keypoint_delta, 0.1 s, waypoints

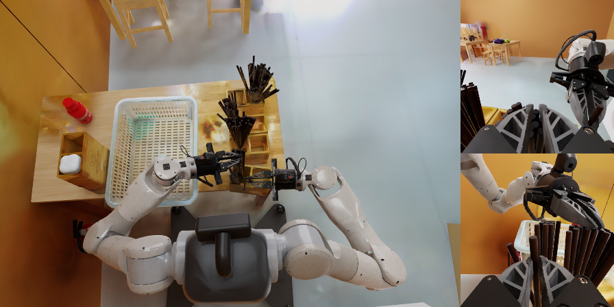R 60 960 242, -98 18 2, -1 -14 99, 7. L 14 914 311, 94 24 25, 26 0 -97, 8. Camera 1210, -1 94 34, 100 1 0

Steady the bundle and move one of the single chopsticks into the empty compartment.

R500480499500499509501501494 L499503501499503503501504494
